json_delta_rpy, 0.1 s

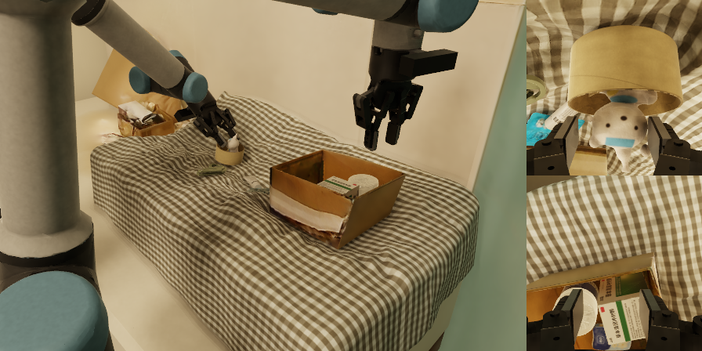R 565 -245 405, 0 1 -100, -97 22 0, 40. L 634 273 213, 9 -76 -64, 97 21 -11, 48. Camera -44 -591 699, 60 64 -48, 73 -69 0

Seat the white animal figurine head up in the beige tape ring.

{"right": {"position": {"x": 1.7, "y": 18.6, "z": -3.5}, "rotation": {"roll": -0.3, "pitch": 0.8, "yaw": -0.8}}, "left": {"position": {"x": -2.1, "y": 9.4, "z": 12.8}, "rotation": {"roll": 2.3, "pitch": 0.1, "yaw": 0.0}, "grip": 0.66}}
